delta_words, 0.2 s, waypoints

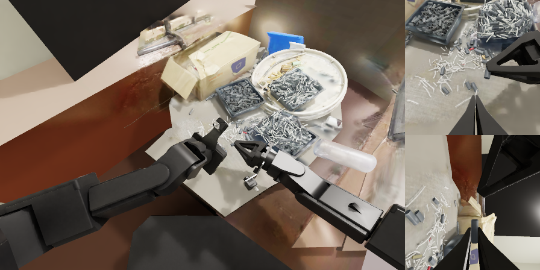R 109 497 255, -81 8 58, -3 -100 9, 8. L 48 482 239, 54 65 53, 70 0 -72, 1. Base. Camera 602, 0 86 50, 100 0 0

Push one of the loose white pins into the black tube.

R right 0 tipaway 0 close 6 L right 3 up 2 tipaway 0 close 1 B500500500
